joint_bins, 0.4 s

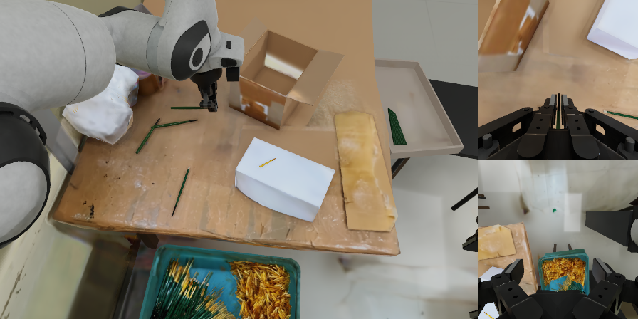R joints 1 -40 0 -152 -1 113 45, 336 -308 322, 0 -1 -100, -100 -1 0, 85. L joints -7 36 -4 -92 0 131 25, 693 169 140, 4 -6 -100, -98 -18 -3, 7. Camera 162 -22 816, 50 12 -86, 23 -97 0

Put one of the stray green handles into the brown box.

128 128 128 128 128 128 128 255 124 153 126 198 108 107 86 0
